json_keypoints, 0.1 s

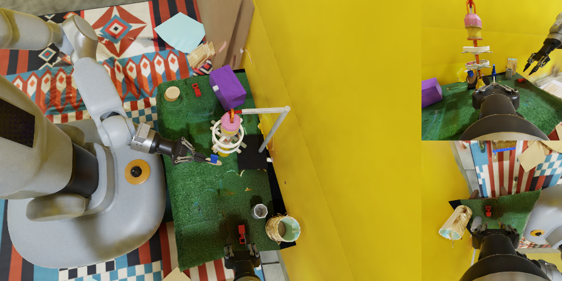R 497 -283 78, 10 56 -82, -99 14 -2, 40. L 456 -44 97, 86 -38 -34, -41 -91 0, 2. Camera 422 -247 848, 7 34 -94, 98 -19 0
{"right": {"points": [484.9, -350.3, 176.9, 526.4, -287.2, 78.9, 467.0, -279.0, 77.4]}, "left": {"points": [353.3, 1.9, 138.7, 451.5, -54.2, 97.3, 460.5, -34.1, 97.3]}}

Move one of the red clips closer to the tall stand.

{"right": {"points": [509.1, -371.2, 170.9, 544.6, -313.8, 67.3, 484.8, -308.7, 67.0]}, "left": {"points": [352.8, 2.5, 137.9, 451.4, -52.9, 96.3, 459.6, -34.7, 96.3]}}
